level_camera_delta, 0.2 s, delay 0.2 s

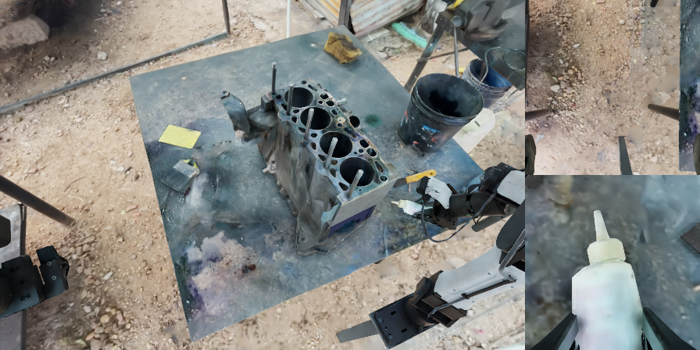R 431 734 353, -50 81 30, 43 -7 90, 39. L -362 467 106, -21 88 43, 91 1 41, 98. Camera 773, 0 84 54, 100 0 0

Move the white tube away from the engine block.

R511506516502507504493 L500500500
